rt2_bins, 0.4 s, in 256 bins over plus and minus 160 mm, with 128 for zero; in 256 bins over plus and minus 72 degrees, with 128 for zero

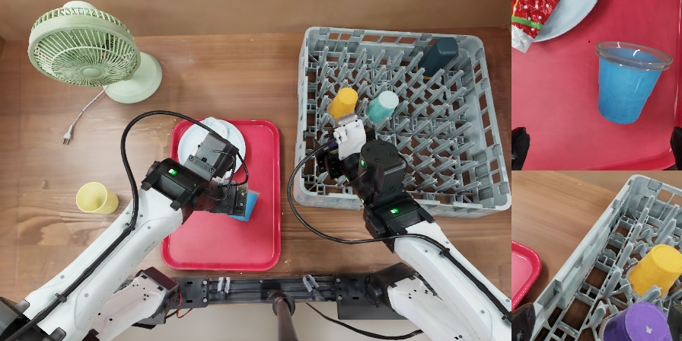R 333 -147 170, 86 22 -47, 32 -93 16, 83. L 204 110 131, 12 -14 -98, -15 -98 13, 93. Camera 65 30 783, 30 0 -96, -2 -100 -1

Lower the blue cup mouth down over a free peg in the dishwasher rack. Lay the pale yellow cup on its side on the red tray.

0 107 162 119 90 143 155 29 125 180 133 108 114 142 2
